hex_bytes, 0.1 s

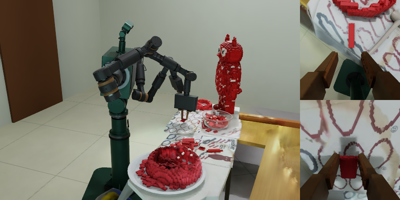R 221 772 1787, -5 99 -11, 89 0 -45, 23. L 220 720 2065, 31 94 11, 31 1 -95, 28. Base. Camera 816, 0 34 94, 100 0 0

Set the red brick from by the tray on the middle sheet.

807807834800800800C658008008008008008009B3800800800
